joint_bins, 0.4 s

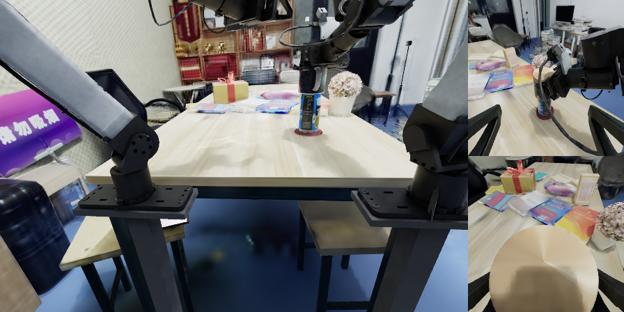R joints 15 76 47 5 0 0, 404 -138 208, 88 24 -41, 26 -96 0, 79. L joints -44 56 49 -5 0 0, 259 -1 320, 71 -68 -20, -69 -72 0, 98. Camera -314 14 231, 91 13 -40, 12 -99 -6

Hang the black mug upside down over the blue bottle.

127 127 127 129 127 129 96 128 128 128 128 128 128 254
